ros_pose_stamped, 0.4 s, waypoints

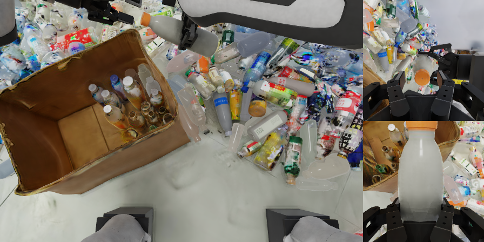R 553 110 466, 0 27 -96, 100 -2 0, 51. L 568 235 539, 2 -86 -50, -1 -50 86, 54. Camera 172 104 938, 29 2 -96, 1 -100 -1
right_pose: {position: {x: 0.5529, y: 0.1099, z: 0.4664}, orientation: {x: -0.708, y: -0.693, z: -0.096, w: 0.095}}
right_gripper: {position: 0.0513}
left_pose: {position: {x: 0.5676, y: 0.2345, z: 0.5392}, orientation: {x: 0.867, y: 0.001, z: 0.011, w: 0.497}}
left_gripper: {position: 0.0545}

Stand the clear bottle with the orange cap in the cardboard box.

right_gripper: {position: 0.0120}
left_pose: {position: {x: 0.5603, y: 0.2027, z: 0.5227}, orientation: {x: 0.869, y: 0.017, z: 0.040, w: 0.493}}
left_gripper: {position: 0.0550}
